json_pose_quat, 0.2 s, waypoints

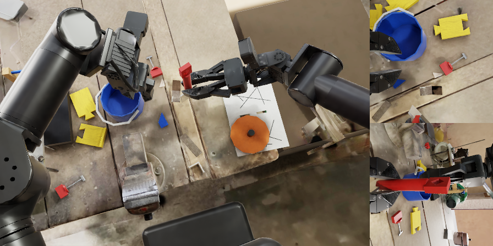R 497 -68 97, 13 93 -33, 98 -18 -12, 21. L 509 63 103, 1 -1 -100, -43 -90 0, 31. Camera 206 16 890, 24 -6 -97, -26 -97 0
{"right": {"position": [0.497, -0.068, 0.097], "rotation": [0.406, -0.648, -0.494, -0.413], "gripper": 0.021}, "left": {"position": [0.509, 0.063, 0.103], "rotation": [0.003, 0.976, -0.220, 0.006], "gripper": 0.031}}

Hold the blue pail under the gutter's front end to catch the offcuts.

{"right": {"rotation": [0.407, -0.648, -0.493, -0.413], "gripper": 0.000}, "left": {"position": [0.508, 0.066, 0.086], "rotation": [0.001, 0.978, -0.208, 0.001], "gripper": 0.030}}
